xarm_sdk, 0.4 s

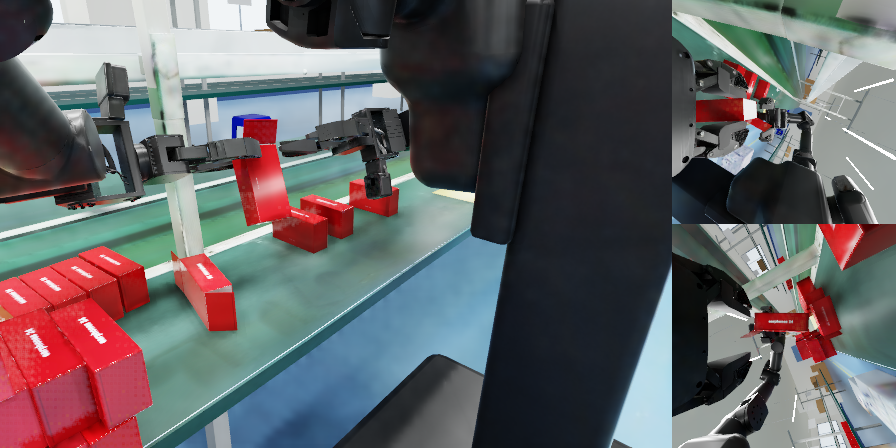R 237 86 228, 7 100 5, -92 5 40, 67. L 269 161 214, -9 -99 -9, -92 5 39, 40. Camera -286 584 375, 60 -70 -38, -76 -65 1
right.set_servo_cartesian([237.1, 85.5, 227.7, 82.3, 66.5, 168.7])
right.set_gripper_position(687)
left.set_servo_cartesian([268.9, 161.1, 214.4, 103.4, -66.1, -17.7])
left.set_gripper_position(412)

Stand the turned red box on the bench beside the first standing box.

right.set_servo_cartesian([244.6, 95.9, 170.1, 79.4, 66.3, 165.3])
right.set_gripper_position(696)
left.set_servo_cartesian([268.8, 161.0, 214.4, 103.4, -66.1, -17.7])
left.set_gripper_position(0)
